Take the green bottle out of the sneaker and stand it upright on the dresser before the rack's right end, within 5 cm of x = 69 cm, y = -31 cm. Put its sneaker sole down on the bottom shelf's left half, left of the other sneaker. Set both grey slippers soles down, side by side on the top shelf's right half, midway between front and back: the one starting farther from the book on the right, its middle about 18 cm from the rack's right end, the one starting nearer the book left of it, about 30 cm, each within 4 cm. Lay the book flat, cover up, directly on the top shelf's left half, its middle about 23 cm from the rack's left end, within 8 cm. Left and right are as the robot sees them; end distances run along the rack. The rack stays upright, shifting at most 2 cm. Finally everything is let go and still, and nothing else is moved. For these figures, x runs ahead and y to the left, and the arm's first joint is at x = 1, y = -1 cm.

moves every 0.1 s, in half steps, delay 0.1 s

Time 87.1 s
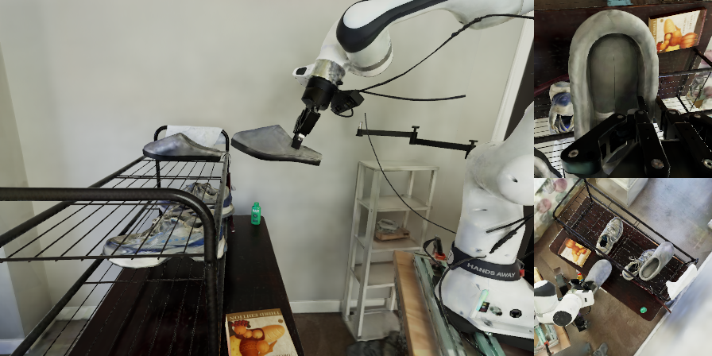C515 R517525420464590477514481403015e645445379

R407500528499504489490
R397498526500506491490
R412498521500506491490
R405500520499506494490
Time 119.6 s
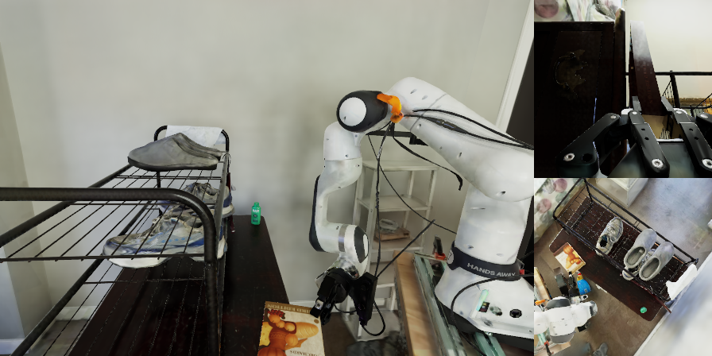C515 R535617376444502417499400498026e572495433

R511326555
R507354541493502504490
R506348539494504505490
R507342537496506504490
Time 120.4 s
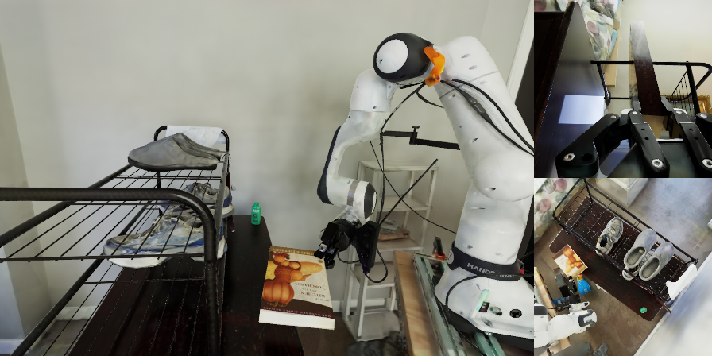C515 R536585388443506418497400495026e591465422

R506326535497508504490
R506354526496506506490
R507348528498506505490
R507342528498506505490
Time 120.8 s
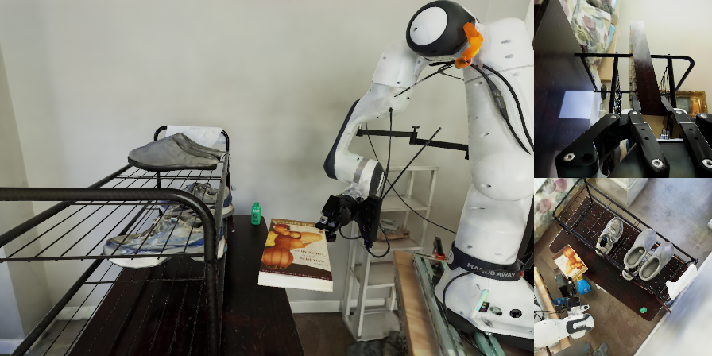C515 R536568393441508420496400492026e605453411

R507328532498508505490
R508358525498506505490
R508350525498506505490
R507344523498506505490
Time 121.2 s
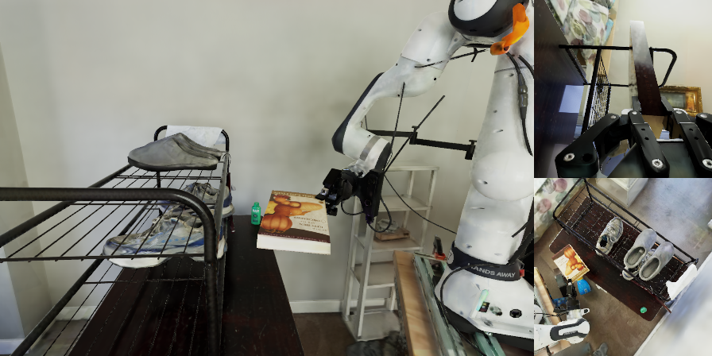C515 R535551398439511422495401490026e619446399

R486334522498508505490
R468328520500508504490
R447350506503508505490
R427378496504510504490
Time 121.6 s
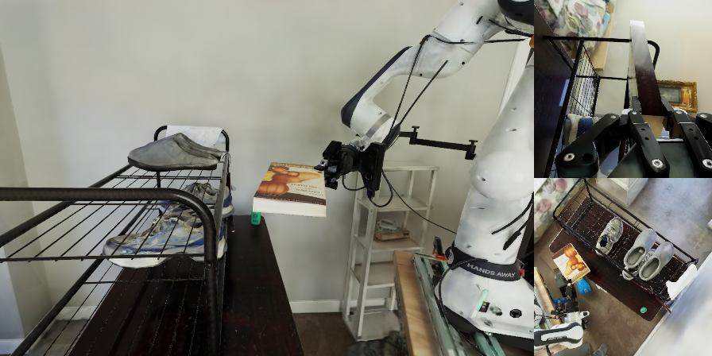C515 R532533401436512424495401488026e631443387

R412406485505510502490
R403432479505508502490
R397448477504508503490
R393458477502508504490
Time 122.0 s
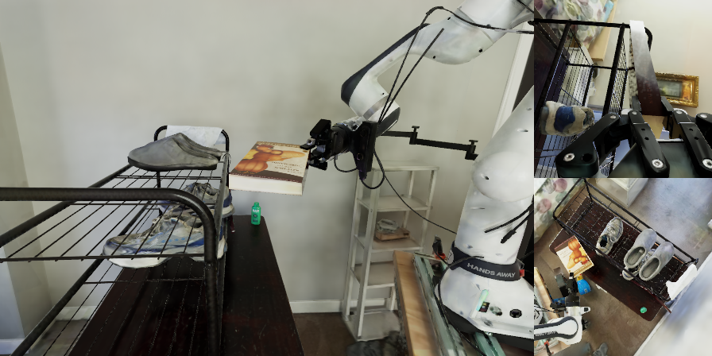C515 R520524398433517428493402483026e636444380

R420464486499506503490
R418468487499504503490
R410470489499506503490
R393470486500506504490
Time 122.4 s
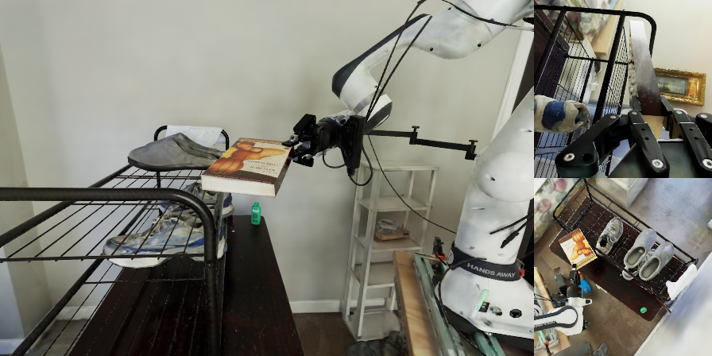C515 R510523395431521431492403479026e635443380

R410474489497504504490
R406474486497504504490
R400476487497506504490
R387474484497506504490
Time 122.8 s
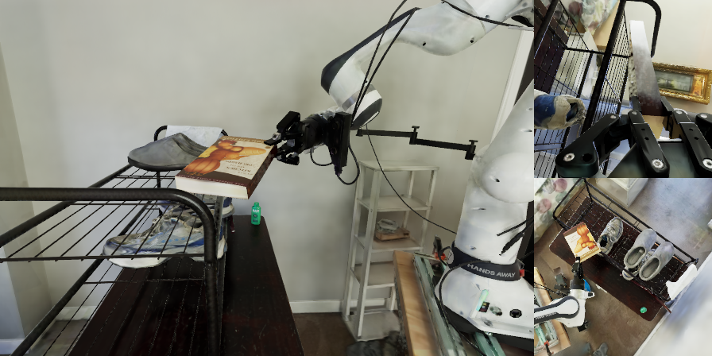C515 R500523392429523433491403476026e631443381

R406474486497504504490
R403474483497504504490
R396476484497504504490
R386476481499506503490
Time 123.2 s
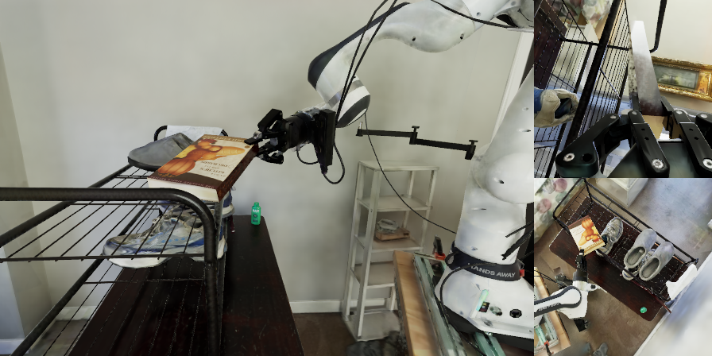C515 R489522388428526436489404474026e626443383

R403476485497504504490
R400478482497504504490
R394478483497506504490
R394478483497506504490
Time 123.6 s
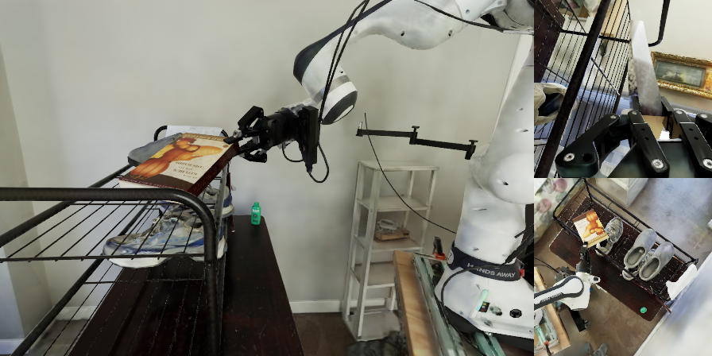C515 R478522385427528438488405471026e621444385

R397484482497506504490
R406492482497506504490
R419506489496504504490
R429514492494502505490
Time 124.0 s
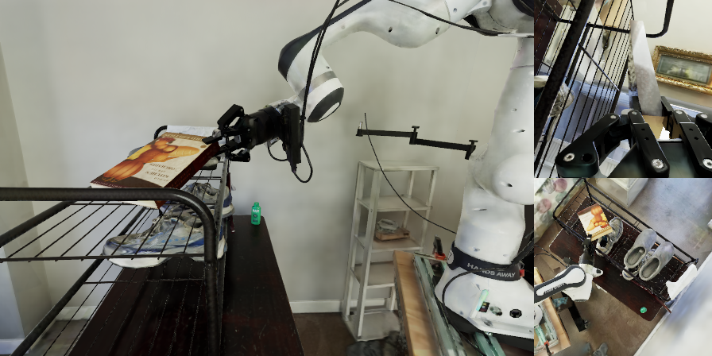C515 R469523382425531441486406469026e614445387

R443522497495500507490
R452522502495500507490
R459518502495500509490
R463506502495500509490
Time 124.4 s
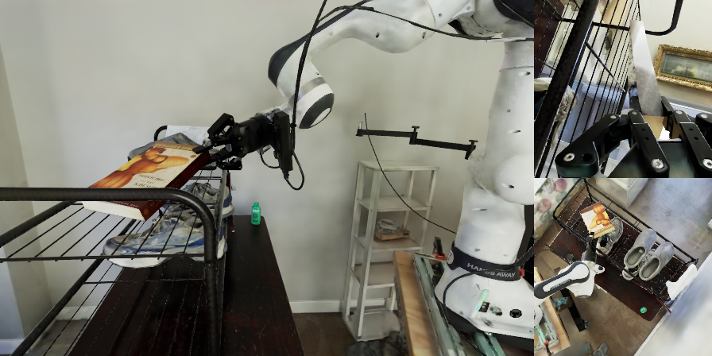C515 R465528381426531441484406470026e609446389

R467500501496500511490
R471500501498500510490
R473506500498500510490
R475510499497500508490
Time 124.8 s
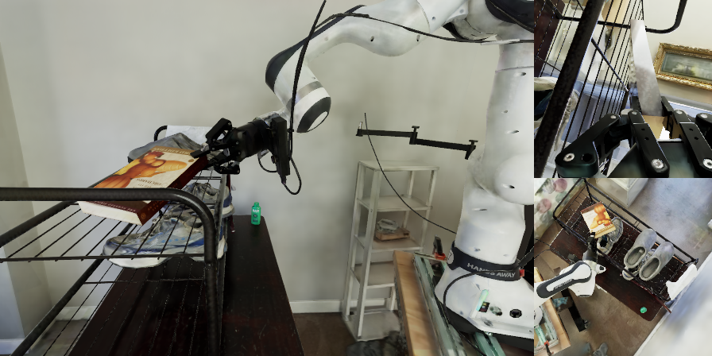C515 R464530382425530441485405471026e608446390

R475514499497500508490
R477512498499498507490
R479510497498498505490
R479510497498498505490
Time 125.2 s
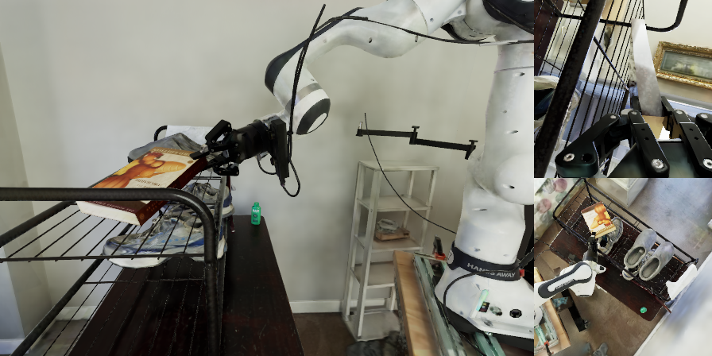C515 R464530382424529441486405471026e607447390

R479510497498498505490
R479510497498498505490
R479510497498498505490
R480508496
R485506496
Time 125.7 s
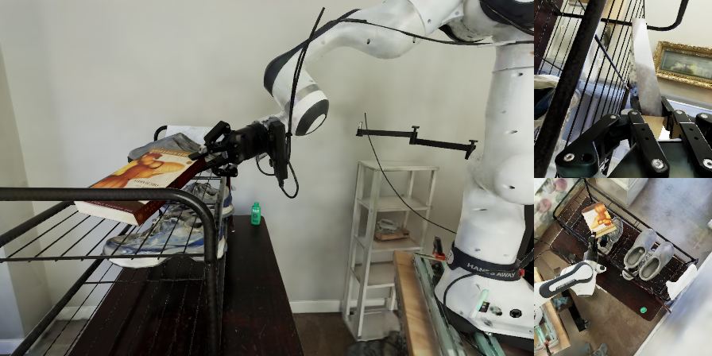C515 R462531382424528441487405471026e605447391

R491502495
R496498497
R500496496
R500496496
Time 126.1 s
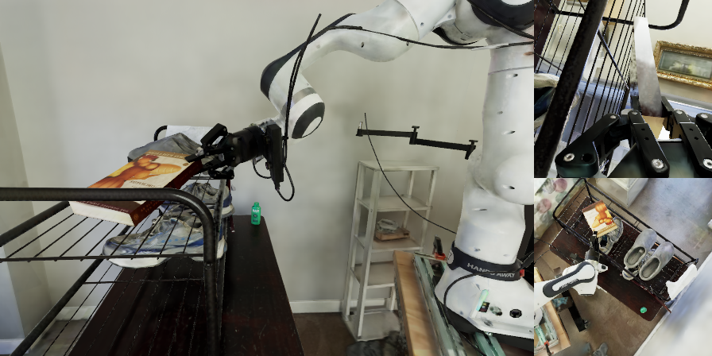C515 R461532382424527441488405472026e604448392

R500496496
R500496496500498500524
R500496496500498500524
R500496496500498500524
R501494497500500500517
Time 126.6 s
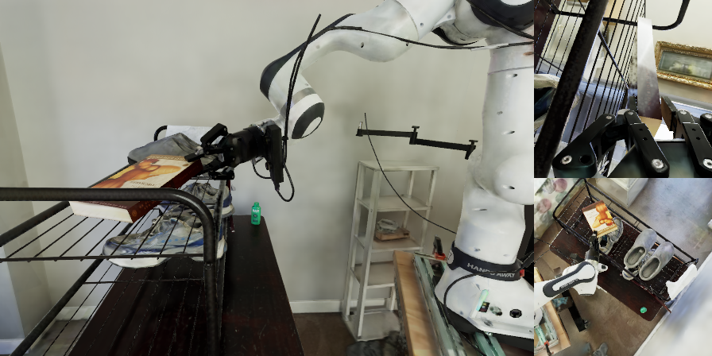C515 R461533382424527440488405472042e603448392

R502490499501500502508
R504488503
R505488502
R505490502
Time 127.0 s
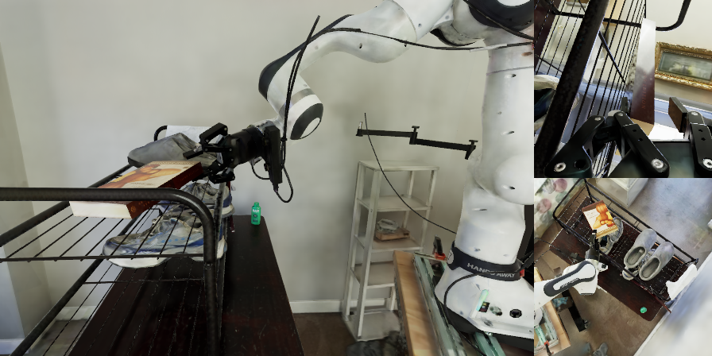C515 R460532381424527440489405472050e603448392

R507492501
R507494501
R507494501
R507496501
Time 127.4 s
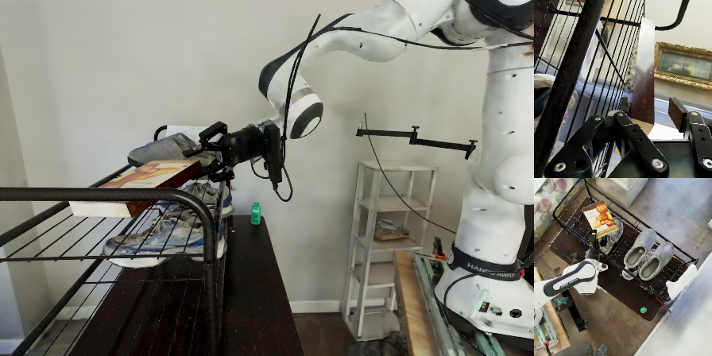C515 R460531381424527440489405471050e603448392

R507500501499500498519
R507502501499500498519
R507504501499500498517
R507504501499500498508
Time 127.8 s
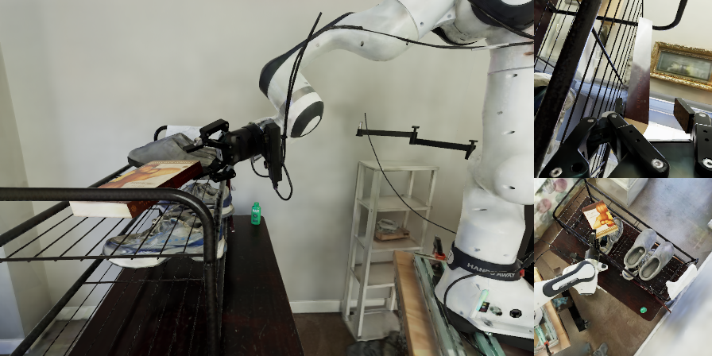C515 R460531381424527440489405471069e603448392

R505504502
R504500503
hold
hold
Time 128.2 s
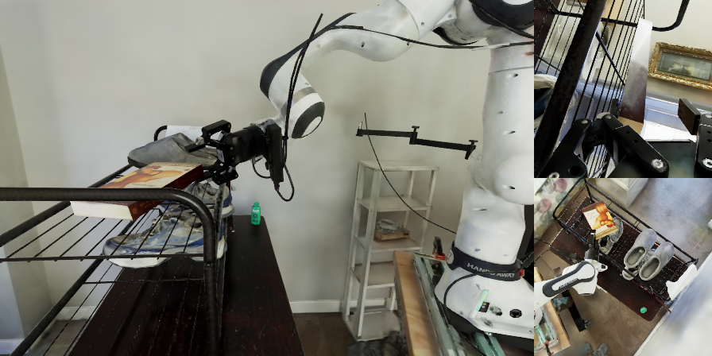C515 R461531381424527441489405471069e604448392

hold
hold
hold
R500500500499500498519
R500502500499500498519
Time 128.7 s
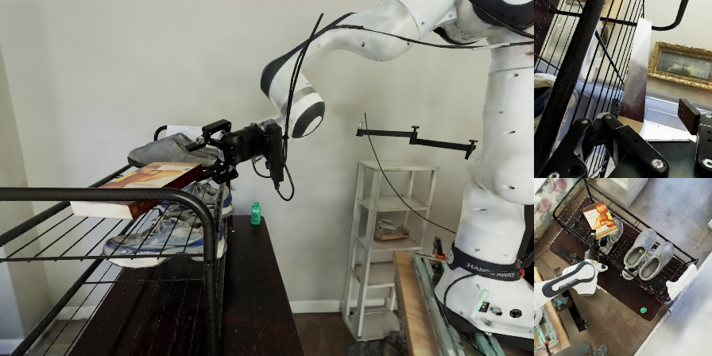C515 R461531382424527441489405471071e604448392

R499502498499500498517
R499502498500500500508
hold
hold
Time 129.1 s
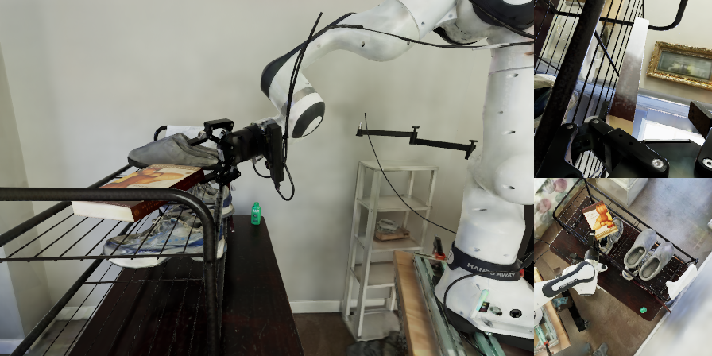C515 R461531382424527441489405472088e604448392

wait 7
R514500511
R529500522
R543494532
R552486541
R565464550
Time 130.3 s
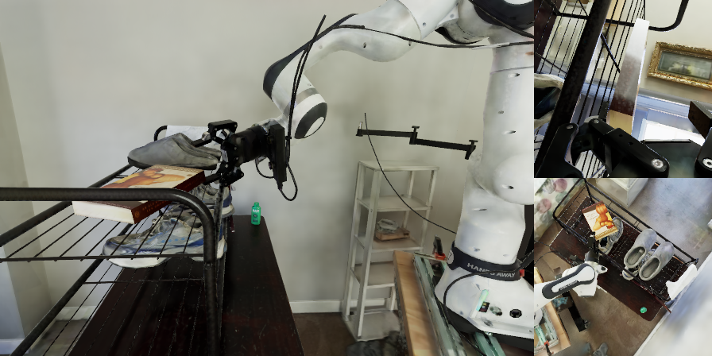C515 R465532385424527440488405472088e607447391

R574444555
R584430557
R590424556
R582434549
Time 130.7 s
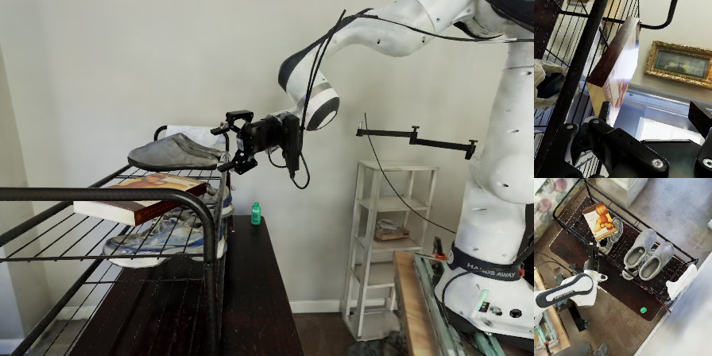C515 R474523394424526440490405471088e615445389

R573446540
R549468523
R529486510
R514498502
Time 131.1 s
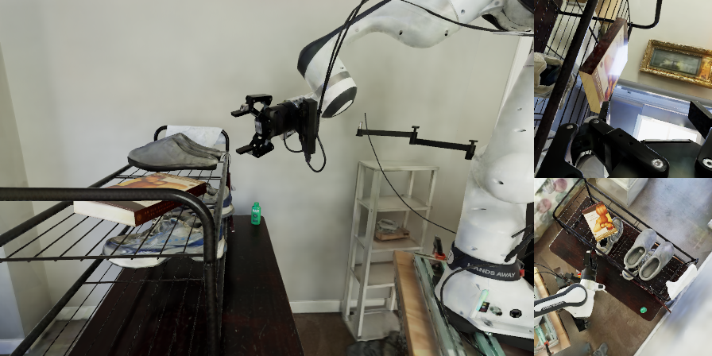C515 R482516398424526441490405471088e623443385

R507504501
R504506503
R502502504
hold
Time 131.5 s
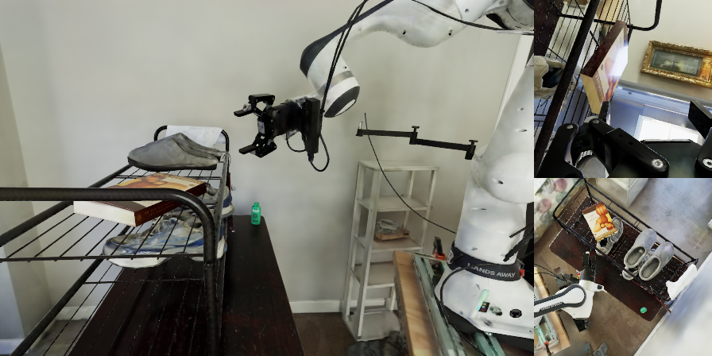C515 R483516398424527441489405471088e624443384

hold
hold
hold
hold
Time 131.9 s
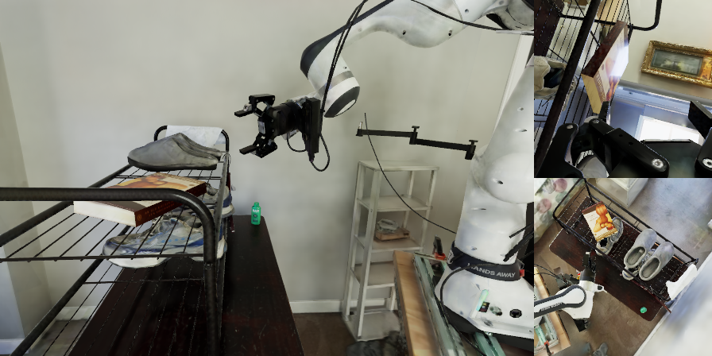C515 R483516398424527441489405472088e624443384

hold
hold
hold
hold
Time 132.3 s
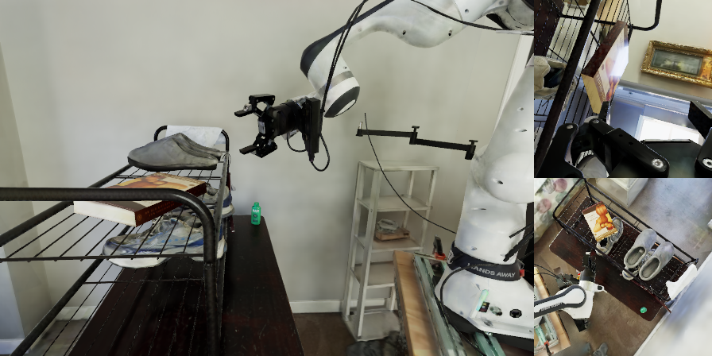C515 R483516398424527441489405472088e624443384

hold
hold
hold
hold
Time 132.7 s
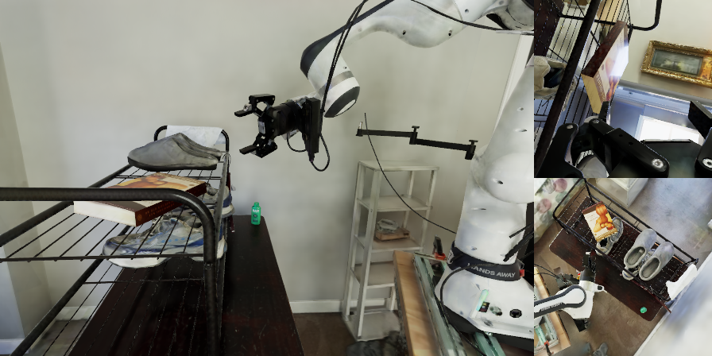C515 R483516398424527441489405472088e624443384

hold
hold
hold
hold
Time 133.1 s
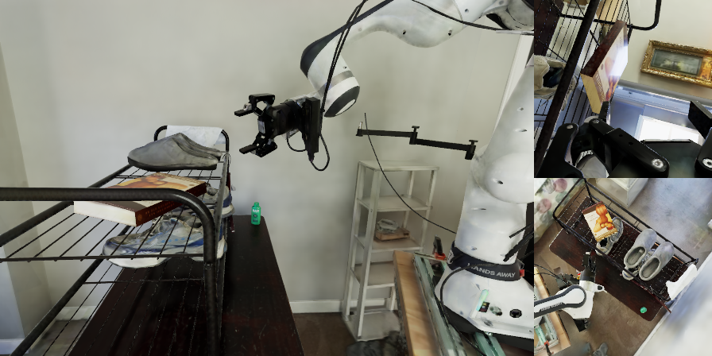C515 R483516399424527441489405472088e624443384

done
